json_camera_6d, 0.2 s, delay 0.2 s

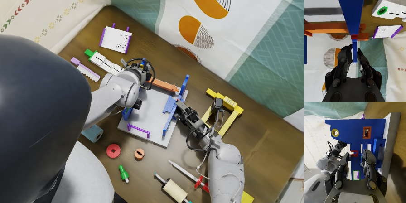R 92 12 1072, -62 -74 26, 0 34 94, 39. L -35 -123 1079, 25 -38 89, -93 -34 12, 11. Camera 1105, 0 -33 -94
{"right": {"position": [0.092, 0.012, 1.072], "rotation": [0.781, -0.589, 0.209, 0.001, 0.336, 0.942], "gripper": 0.039}, "left": {"position": [-0.035, -0.123, 1.079], "rotation": [-0.262, 0.860, 0.438, -0.932, -0.344, 0.117], "gripper": 0.011}}

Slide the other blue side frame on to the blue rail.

{"right": {"position": [0.090, 0.015, 1.072], "rotation": [0.782, -0.584, 0.215, -0.003, 0.342, 0.940], "gripper": 0.039}, "left": {"position": [-0.035, -0.123, 1.079], "rotation": [-0.262, 0.860, 0.438, -0.932, -0.344, 0.118], "gripper": 0.000}}
